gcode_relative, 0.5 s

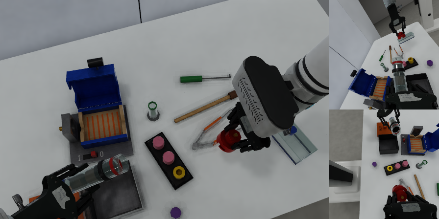R 298 -127 150, 2 31 -95, 100 -4 1, 26. L 310 161 129, 44 -72 -53, -87 -20 -46, 34. Camera 170 53 679, 38 -12 -92, -30 -95 0

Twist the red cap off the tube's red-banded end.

T1 G91 G1 X-4.7 Y-66.7 Z-89.5 A-16.4 B0.5 C1.5 S13.8
T2 G91 G1 X-17.1 Y65.8 Z-39.1 A22.7 B-4.7 C0.6 S19.6
